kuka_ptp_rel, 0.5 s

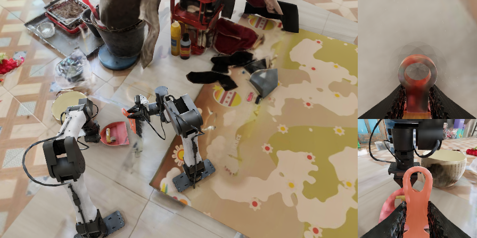R joints -5 107 41 46 -75 -18, 375 -97 136, 33 94 -11, 94 -33 -4, 28. L joints -20 128 100 -64 -3 -97, 397 99 26, -2 7 -100, 97 -22 -4, 31. Camera -185 -43 1027, 42 -24 -88, -50 -87 0

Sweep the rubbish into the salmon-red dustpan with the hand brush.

R: PTP_REL {A1 0.66, A2 -0.73, A3 -0.54, A4 -0.21, A5 2.30, A6 0.03}
R: GRIP(0.0)
L: PTP_REL {A1 -3.96, A2 1.81, A3 2.11, A4 -1.19, A5 -2.36, A6 -3.67}
L: GRIP(0.0)
